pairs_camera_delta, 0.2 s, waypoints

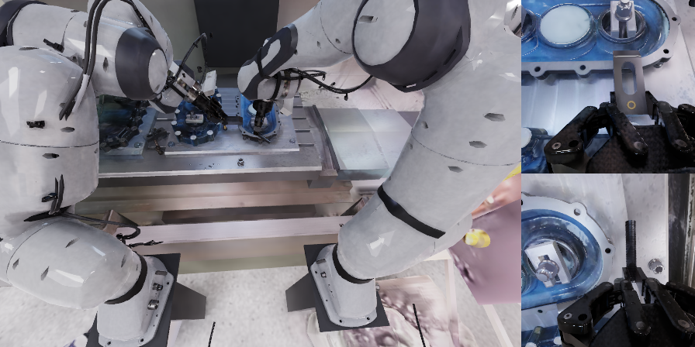R -17 -177 847, -19 60 77, -12 77 -63, 14. L -165 -250 938, 61 42 67, 7 81 -58, 41. Camera 683, 5 -58 -81

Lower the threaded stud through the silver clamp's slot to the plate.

R: position x=-31 y=-38 z=-15 rotation rx=+1.1 ry=-12.5 rz=+6.4 grip=-14 | L: position x=-1 y=+2 z=+1 rotation rx=+0.0 ry=-0.2 rz=+0.1 grip=-40
